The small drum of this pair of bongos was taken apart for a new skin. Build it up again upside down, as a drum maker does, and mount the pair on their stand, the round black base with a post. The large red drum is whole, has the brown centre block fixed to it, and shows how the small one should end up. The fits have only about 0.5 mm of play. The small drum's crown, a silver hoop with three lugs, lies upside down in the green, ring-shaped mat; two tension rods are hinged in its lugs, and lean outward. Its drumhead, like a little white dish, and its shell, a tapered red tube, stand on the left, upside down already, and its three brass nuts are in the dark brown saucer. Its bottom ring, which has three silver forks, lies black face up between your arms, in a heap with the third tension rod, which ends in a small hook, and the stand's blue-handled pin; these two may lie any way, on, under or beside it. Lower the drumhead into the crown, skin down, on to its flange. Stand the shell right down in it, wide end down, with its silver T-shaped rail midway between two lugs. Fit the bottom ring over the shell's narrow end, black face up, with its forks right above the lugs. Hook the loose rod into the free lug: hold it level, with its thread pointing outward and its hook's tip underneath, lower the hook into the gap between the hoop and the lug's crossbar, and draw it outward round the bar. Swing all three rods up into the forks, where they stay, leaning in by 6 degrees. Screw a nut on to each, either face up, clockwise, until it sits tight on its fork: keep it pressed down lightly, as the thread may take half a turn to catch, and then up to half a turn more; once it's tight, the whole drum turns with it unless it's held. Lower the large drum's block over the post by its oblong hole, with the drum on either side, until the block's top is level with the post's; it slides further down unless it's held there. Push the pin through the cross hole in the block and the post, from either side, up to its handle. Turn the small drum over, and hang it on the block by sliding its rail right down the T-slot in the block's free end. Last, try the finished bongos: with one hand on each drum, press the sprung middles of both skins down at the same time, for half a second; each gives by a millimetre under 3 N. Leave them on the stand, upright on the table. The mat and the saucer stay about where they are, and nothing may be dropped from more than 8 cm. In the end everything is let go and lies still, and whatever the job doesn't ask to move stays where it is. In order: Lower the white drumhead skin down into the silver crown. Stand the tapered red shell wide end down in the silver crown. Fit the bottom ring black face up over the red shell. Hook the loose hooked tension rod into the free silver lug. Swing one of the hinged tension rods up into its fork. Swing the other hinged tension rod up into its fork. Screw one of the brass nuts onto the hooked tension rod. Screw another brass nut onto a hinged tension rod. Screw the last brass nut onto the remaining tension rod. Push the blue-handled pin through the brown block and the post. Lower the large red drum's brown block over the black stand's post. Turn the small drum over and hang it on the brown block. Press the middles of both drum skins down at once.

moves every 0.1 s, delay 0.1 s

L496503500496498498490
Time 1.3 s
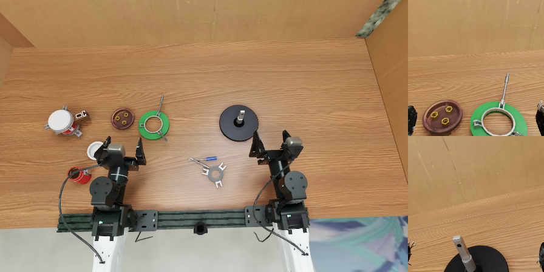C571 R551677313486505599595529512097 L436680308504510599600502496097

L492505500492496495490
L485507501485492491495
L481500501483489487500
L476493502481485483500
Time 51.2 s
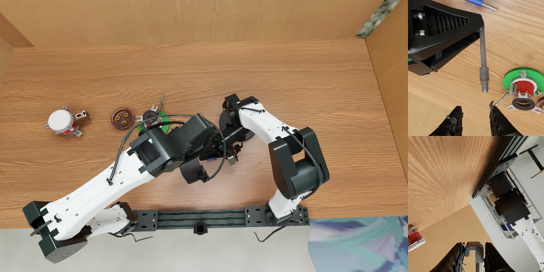C571 R495691296423543453522449417014 L489666301512592539412528461024

L494523501498498498500
L495522500497499499500
L496521499497500499500
L498514497498501498500
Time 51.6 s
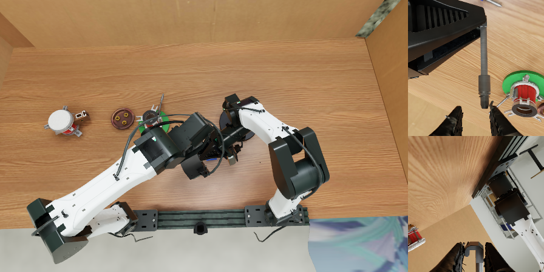C571 R495691296423543453522449417014 L488673304511591539414528458024

L498510495498502498500
L499504494498502499500
L499502493
L499501493
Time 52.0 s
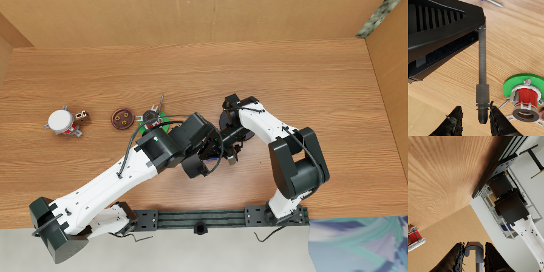C571 R495691296423543453522449417014 L488675304511591539414528458024

L499501493
L499501493
L498501494
L499501495
L499501497
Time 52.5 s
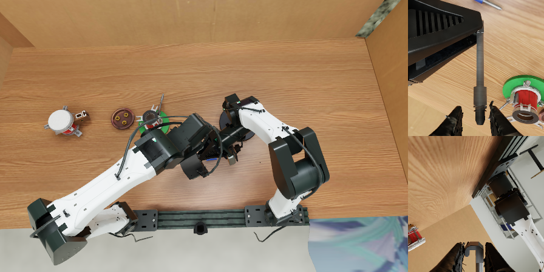C571 R495691296423543453522449417014 L488675303513592538414529458024

L499501498
hold
hold
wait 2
L500500500500500500476
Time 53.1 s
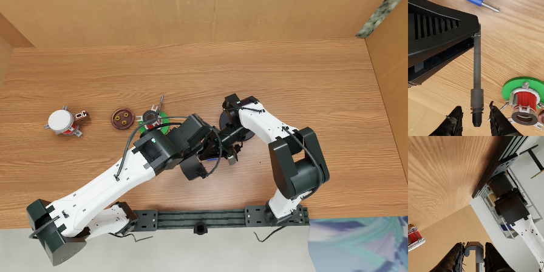C571 R495691296423543453522449417014 L487676303513592537414529458024

L500500500500500500476
L500500500500500500492
L500500500500500500492
L500500500500500500492
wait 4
R500500500500500500515
R500500500500500500515
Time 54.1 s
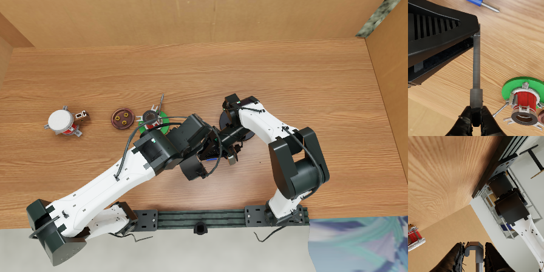C571 R495691296423543453522449417016 L487676302513592537414529458009

R500500500500500500512
hold
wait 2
R506497507 L496487500500498498492
R513494514499500499500 L492474499501497496492
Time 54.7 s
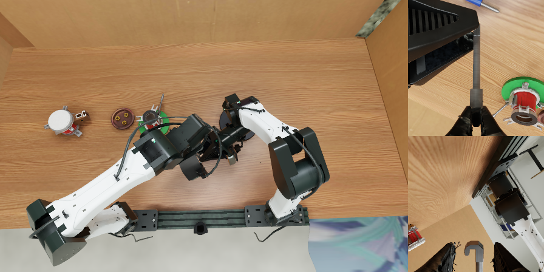C571 R496690296423543453521447418027 L486676302511593536413527458009

R527491520506498500500 L476487508494490497492
R537491521512495500500 L464504519488484498492
R543494512526490500500 L451513529483478496492
R543500503536485499500 L448513534482476492492
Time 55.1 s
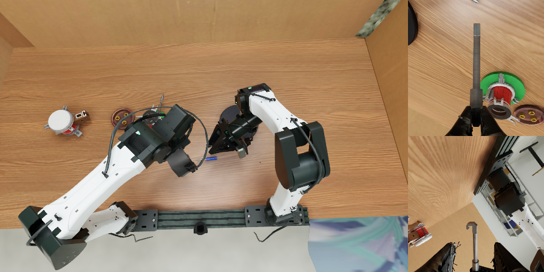C571 R506685303423545456520451415027 L472676305505596527423521440009

R543503497541481496500 L444516533480475488492
R544501495542479494500 L443518531480475485492
R545504495540479490500 L444520530481474482492
R546507495538478488500 L445521529483473480492
